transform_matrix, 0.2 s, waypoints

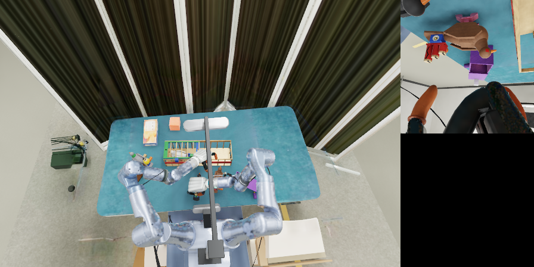R 220 51 125, -57 13 -81, 18 98 3, 15, tips -34 96 110, -57 109 137, -43 77 79, -57 76 66, -73 78 57. L 371 -54 174, -41 -64 -65, 87 -49 -6, 85, tips 19 75 136, 32 153 142, 30 84 80, 44 81 69, 59 84 56. Camera -103 22 1354, 51 -1 -86, -6 -100 -2
right matrix: -0.800 0.177 -0.573 0.220 0.125 0.984 0.129 0.051 0.586 0.032 -0.809 0.125; gripper: 0.015; thumb: -0.034 0.096 0.110; index: -0.057 0.109 0.137; middle: -0.043 0.077 0.079; ring: -0.057 0.076 0.066; little: -0.073 0.078 0.057
left matrix: 0.281 0.868 -0.409 0.371 0.594 -0.492 -0.637 -0.054 -0.754 -0.064 -0.654 0.174; gripper: 0.085; thumb: 0.019 0.075 0.136; index: 0.032 0.153 0.142; middle: 0.030 0.084 0.080; ring: 0.044 0.081 0.069; little: 0.059 0.084 0.056

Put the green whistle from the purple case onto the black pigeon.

right matrix: -0.800 0.181 -0.571 0.220 0.126 0.983 0.134 0.052 0.586 0.035 -0.810 0.123; gripper: 0.000; thumb: -0.034 0.096 0.111
left matrix: 0.281 0.868 -0.410 0.371 0.594 -0.493 -0.636 -0.054 -0.754 -0.064 -0.654 0.174; gripper: 0.091; index: 0.032 0.152 0.142
